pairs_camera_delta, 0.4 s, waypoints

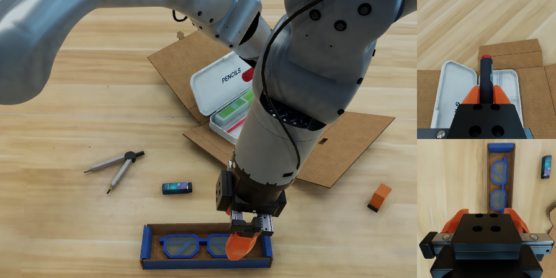R 29 111 459, -20 68 70, 0 -72 69, 55. L 119 -153 715, 39 5 92, 70 64 -33, 18. Camera 521, -1 -69 -72

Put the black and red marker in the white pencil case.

R: position x=+0 y=-1 z=+0 rotation rx=-0.1 ry=-0.3 rz=-0.5 grip=+1 | L: position x=+0 y=+18 z=+17 rotation rx=-0.9 ry=-0.3 rz=-0.9 grip=-18
